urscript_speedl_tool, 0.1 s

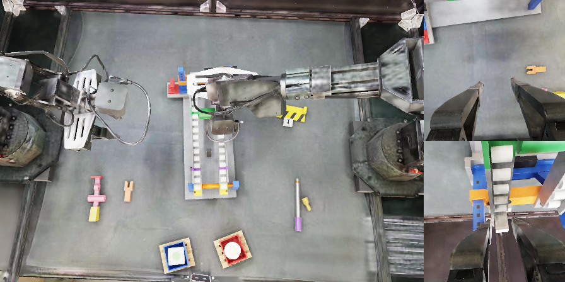R 25 664 370, -4 81 59, -100 -2 -4, 23. L -192 611 217, 40 91 -2, -3 -1 -100, 35. Camera 784, 1 96 29, 100 -1 0

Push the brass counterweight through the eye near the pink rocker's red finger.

speedl(in_tool([0.007, 0.003, -0.005, 0.00, 0.00, 0.00]), a=5) # right
rq_move(151) # right
speedl(in_tool([0.000, 0.000, 0.000, 0.00, 0.00, 0.00]), a=5) # left
rq_move(133) # left
